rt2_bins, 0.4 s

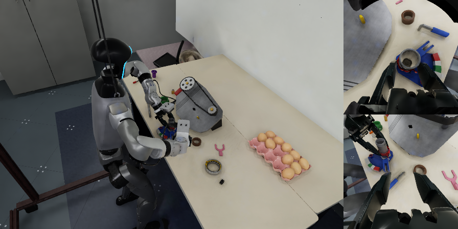R 246 -164 77, 39 72 -58, 87 -49 -1, 47. L 246 -24 32, 39 -56 -73, -85 -52 -5, 42. Camera -68 -805 863, 28 68 -67, 93 -38 0

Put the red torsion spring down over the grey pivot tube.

0 128 128 128 128 128 128 104 127 128 128 127 126 125 255
